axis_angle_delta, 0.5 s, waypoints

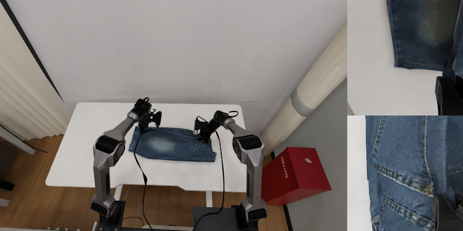R 398 -122 98, -7 41 -91, 99 -10 -12, 9. L 429 201 175, 12 16 -98, -99 7 -11, 9. Camera -106 -8 1071, 56 4 -83, 4 -100 -2

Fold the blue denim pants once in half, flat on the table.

right position: 1.7 0.1 -2.0; rotation: 0.12 0.36 -0.92 2.5; gripper: 0.0
left position: 1.8 0.2 -2.5; rotation: -0.17 0.96 -0.21 2.6; gripper: 0.0
